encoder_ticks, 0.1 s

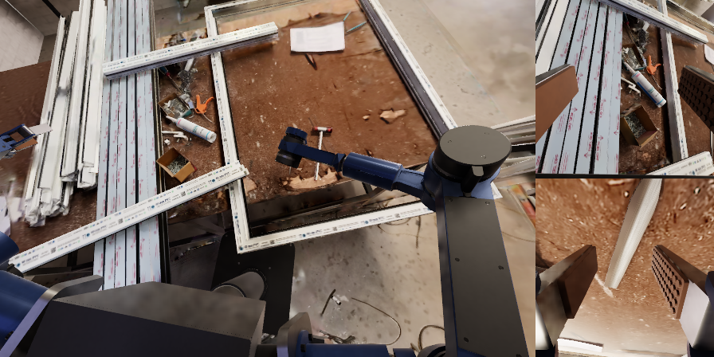R joints -11 70 -72 -116 -58 58, 601 -165 62, 39 2 -92, -29 95 -10, 44. L joints -54 -71 -146 93 -90 141, 363 526 427, 79 3 -62, 34 -85 39, 75. Camera 142 -175 874, 34 12 -93, 14 -99 -7
1920,2847,1233,732,1388,2705,44,1437,1241,390,3101,1028,3657,75

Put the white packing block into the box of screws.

1936,2800,1177,755,1382,2473,49,1672,1385,404,3111,1196,3459,75
